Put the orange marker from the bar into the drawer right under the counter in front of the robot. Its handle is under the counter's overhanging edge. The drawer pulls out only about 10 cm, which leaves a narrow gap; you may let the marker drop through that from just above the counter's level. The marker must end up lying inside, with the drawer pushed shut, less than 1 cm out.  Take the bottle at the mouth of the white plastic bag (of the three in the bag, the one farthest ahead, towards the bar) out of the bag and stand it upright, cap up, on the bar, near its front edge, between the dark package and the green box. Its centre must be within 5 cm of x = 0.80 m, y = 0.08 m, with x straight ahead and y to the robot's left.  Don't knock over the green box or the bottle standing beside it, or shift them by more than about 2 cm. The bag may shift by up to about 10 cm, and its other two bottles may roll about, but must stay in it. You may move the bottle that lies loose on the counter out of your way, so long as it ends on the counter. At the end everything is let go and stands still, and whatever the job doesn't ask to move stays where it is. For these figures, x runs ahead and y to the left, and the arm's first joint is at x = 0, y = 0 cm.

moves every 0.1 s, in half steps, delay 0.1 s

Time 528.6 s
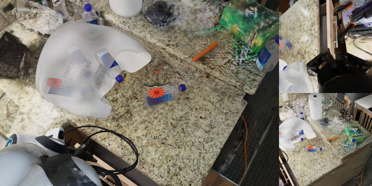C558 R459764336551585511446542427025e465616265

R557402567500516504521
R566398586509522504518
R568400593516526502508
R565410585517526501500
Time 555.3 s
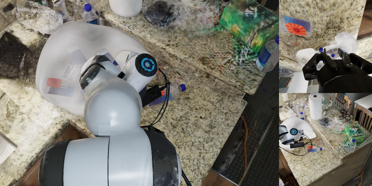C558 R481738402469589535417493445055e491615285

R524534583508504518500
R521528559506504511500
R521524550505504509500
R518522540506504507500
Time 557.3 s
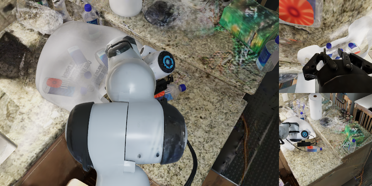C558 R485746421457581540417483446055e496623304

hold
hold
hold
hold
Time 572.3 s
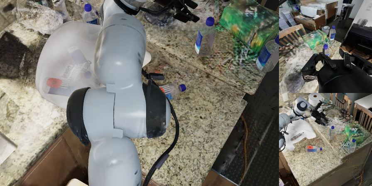C558 R553680442582557500500500400064e491637322

hold
hold
hold
hold
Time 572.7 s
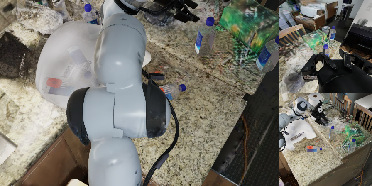C558 R553680442582557500500500400064e491637323

done
